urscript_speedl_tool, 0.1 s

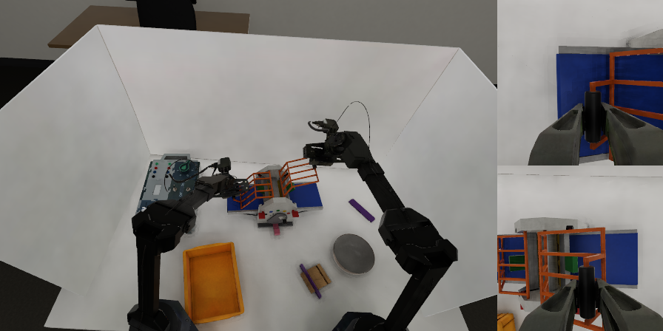R 250 692 567, -22 92 33, 98 21 6, 12. L -33 871 548, 17 92 35, 97 -22 9, 12. Camera 980, 2 78 62, 100 -3 0

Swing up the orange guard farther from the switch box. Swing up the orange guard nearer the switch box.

speedl(in_tool([0.019, -0.135, -0.024, -0.04, 0.04, 0.08]), a=5) # right
rq_move(255) # right
speedl(in_tool([0.038, -0.012, -0.129, -0.02, 0.03, 0.08]), a=5) # left
rq_move(255) # left
